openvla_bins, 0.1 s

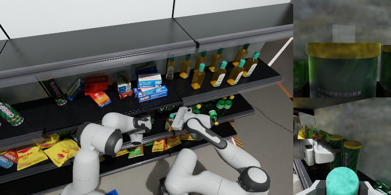R 189 149 1199, -82 -4 57, 44 -68 59, 33. L -68 126 1309, 1 -69 72, 100 1 -1, 66. Camera 1248, -1 -66 -75

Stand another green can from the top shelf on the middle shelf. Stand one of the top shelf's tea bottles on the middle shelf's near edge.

128 128 128 128 128 128 90 128 128 128 128 128 128 200
